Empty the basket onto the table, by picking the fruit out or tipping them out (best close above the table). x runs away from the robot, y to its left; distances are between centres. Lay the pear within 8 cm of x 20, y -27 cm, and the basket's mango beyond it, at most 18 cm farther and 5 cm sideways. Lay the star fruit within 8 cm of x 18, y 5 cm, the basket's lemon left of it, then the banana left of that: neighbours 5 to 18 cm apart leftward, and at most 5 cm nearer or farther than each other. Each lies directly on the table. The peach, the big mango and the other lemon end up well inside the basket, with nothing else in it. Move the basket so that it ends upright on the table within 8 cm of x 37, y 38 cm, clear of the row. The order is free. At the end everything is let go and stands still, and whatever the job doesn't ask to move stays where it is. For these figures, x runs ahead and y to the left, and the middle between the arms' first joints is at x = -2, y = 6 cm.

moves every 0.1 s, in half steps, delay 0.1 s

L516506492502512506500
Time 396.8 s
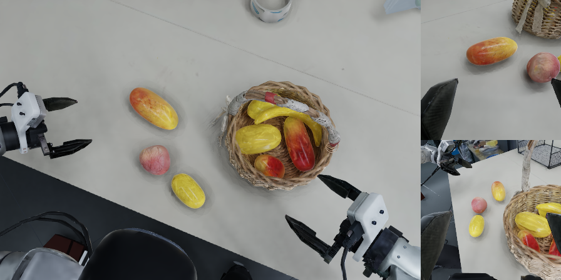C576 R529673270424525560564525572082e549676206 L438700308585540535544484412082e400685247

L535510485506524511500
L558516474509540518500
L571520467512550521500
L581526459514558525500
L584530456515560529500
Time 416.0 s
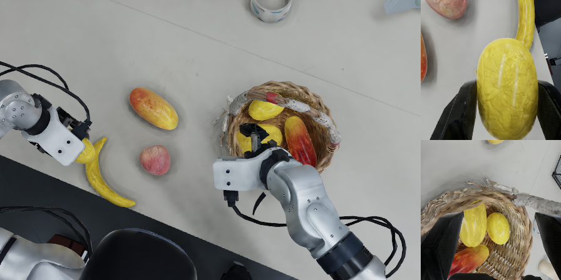C576 R512691295469577555504443582062e549652233 L435706296535592484436512424043e402652263

R567540509479580506500
R563548504476578505500
R562554505475578503500
R564558506475578501500
R559550508477570500500
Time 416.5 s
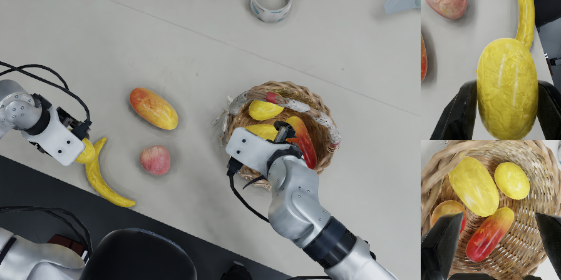C576 R523701298499585553550455574062e546655240 L435706296535592484436512424043e402652263

R555540509478564500500
R537524503485542499500
R524514495492522501500
R512508491496508501500
R502506493
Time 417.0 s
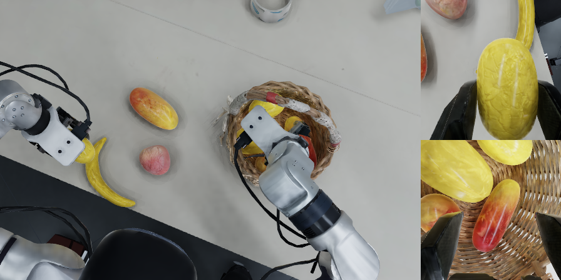C576 R530705300513588545568459561062e542660246 L435706296535592484436512424043e402652263

R502504495
R502506495
R502506495
R502506495
R502506493
R502506493
R502504495
R502504495
R502504495
R502504495
R491510505509500518500
R480516516520500535500
R498514507507516512500
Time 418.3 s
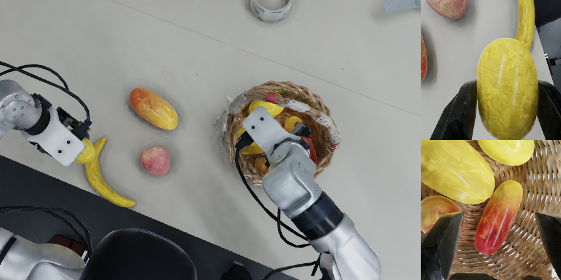C576 R530708301506587548572463558062e542661247 L435706296535592484436512424043e402652263

R516504498489530481500
R534520489466528468500
R548536486455522470500
R542534486462540484500e449474547
R530530482476562492500e445490542
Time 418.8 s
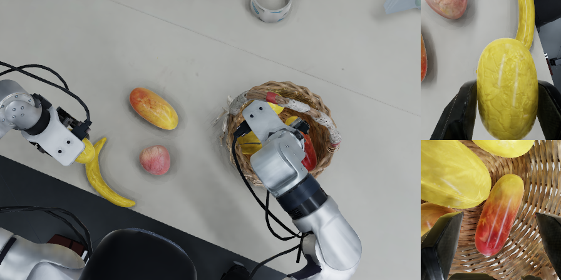C576 R533710303527591533575459552062e536662253 L435706296535592484436512424043e402652263

R525544482485546499500
R526556490490516502500
R530552501
R527544503496498495500
R521526499496502495460
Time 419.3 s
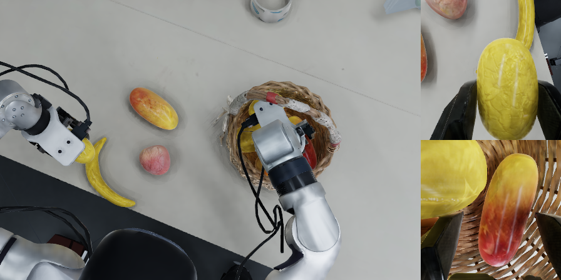C576 R537720302531593522584463540062e531662257 L435706296535592484436512424043e402652263

R512514498497502497460
R506506493497502499460
R506506493497502499460
R506504493497502499460
R506504493497502499460
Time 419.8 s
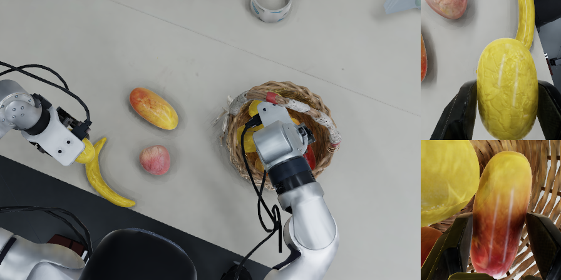C576 R537721302532592522584462540042e530663257 L435706296535592484436512424043e402652263

R506504493
R506504493
R506504493
R506504493
R506504493
R506504493
R506504493
R504504494
R504504494
R502502495
R502502495
R502502495
R502502495
R502502495
R503502497
R503502497
R503502497
R501502497
R501502497
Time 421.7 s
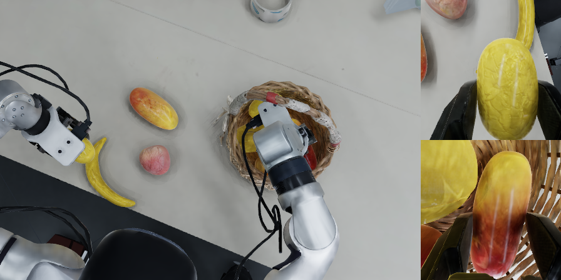C576 R538721302532592521583462540041e531663257 L435706296535592484436512424043e402652263

hold
hold
R500484500506496498490
R501466504512494498490
R492450507520488497490
R482444509525484497490
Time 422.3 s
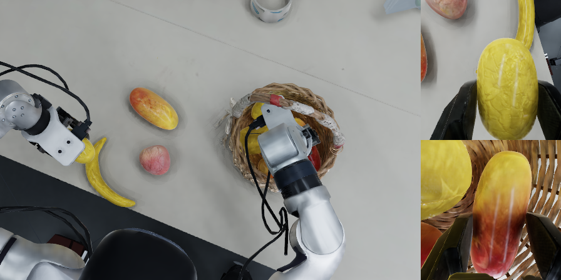C576 R540717302534590527582458539041e534662254 L435706296535592484436512424043e402652263

R464440507532478499490
R453438507539472500490e539486462
R440432499544464503490e543482454
R429430493544460505490
R430430479537462507490
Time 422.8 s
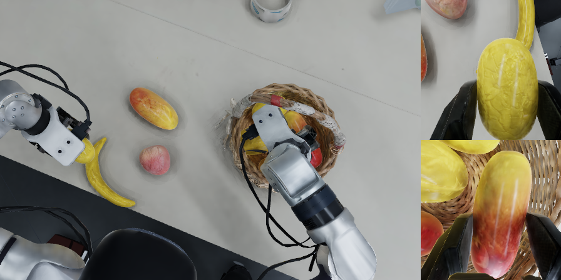C576 R533704301528579555573445542041e543659245 L435706296535592484436512424043e402652263

R447420473530468510490
R477424457519478510490
R495434442511482511490
R523456431502492510490e524456404
R540478425495498508490e514460396
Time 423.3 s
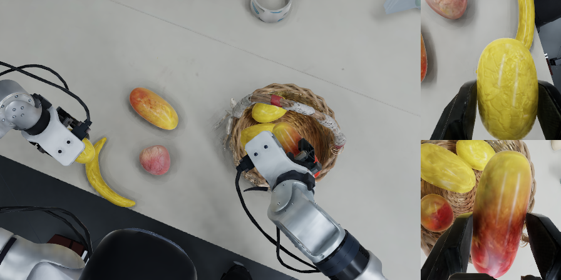C576 R532690289515573567570445545041e549653230 L435706296535592484436512424043e402652263

R558502433484506504490
R572514443479512501490
R581524461478516498490
R592534467477518496490
R596546477475516497490
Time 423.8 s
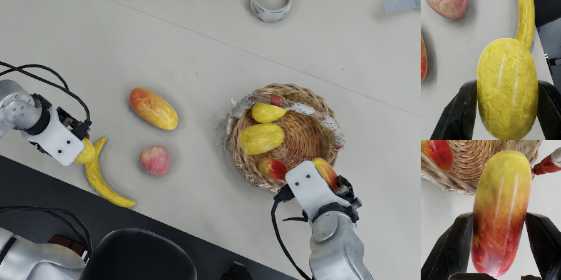C576 R548694276519584551576455546041e551649215 L435706296535592484436512424043e402652263

R603552478477516496490
R608566485478514498490
R607576490478512500490
R599578495485510501490
R590576496491508499490
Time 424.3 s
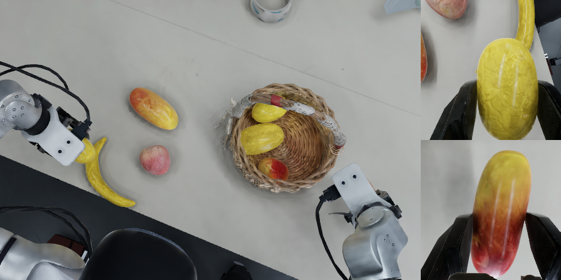C576 R569710271521592532582465545041e552653217 L435706296535592484436512424043e402652263

R568568500496504501490
R553560504
R536544504500500500490
R525532503
R514516503
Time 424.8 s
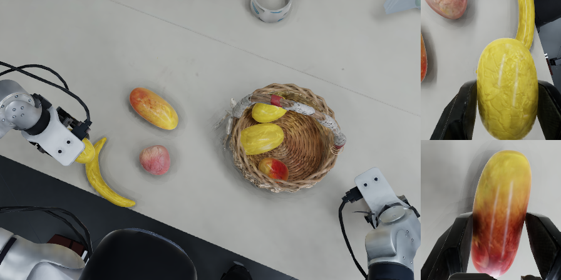C576 R578723272520593530584468544041e552660221 L435706296535592484436512424043e402652263

R508506499
R504500500501500497524
R504500500502500499524
R504500500502500499519
hold
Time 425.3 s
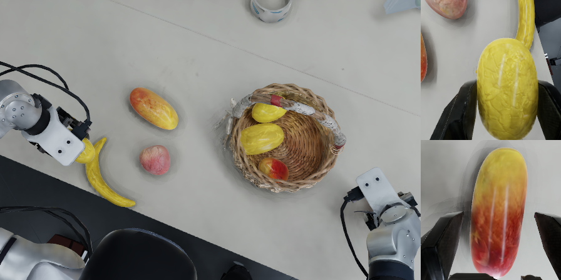C576 R579724272520593530584468544063e552661222 L435706296535592484436512424043e402652263

hold
hold
hold
hold
hold
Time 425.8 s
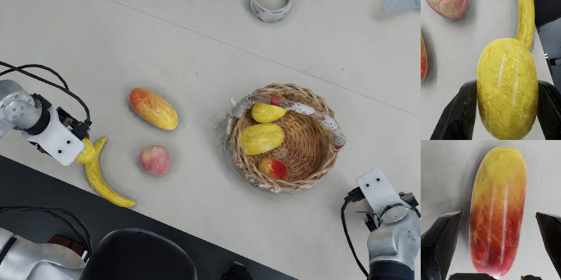C576 R579724272520593530584468544063e552661222 L435706296535592484436512424043e402652263

hold
hold
R489480493501502504500
R476460488503504507500
R448440492510506515500
R424430503515506524500
